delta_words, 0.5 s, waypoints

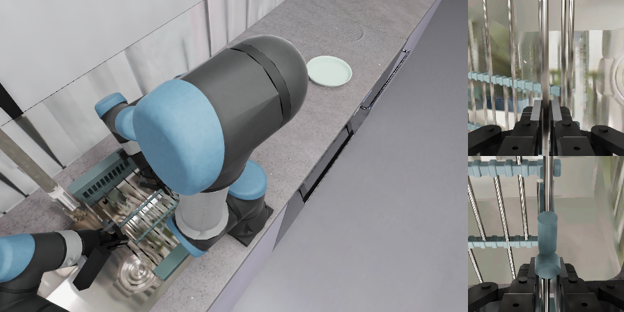R -192 773 424, 40 85 -35, 66 0 75, 9. L -296 763 263, 35 85 39, -55 53 -65, 5. Camera 856, 0 82 57, 100 0 0

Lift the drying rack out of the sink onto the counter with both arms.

R left 36 up 1 away 38 tipaway 1 ccw 1 close 9 L left 32 up 1 away 36 tipaway 4 ccw 1 tipright 3 close 5
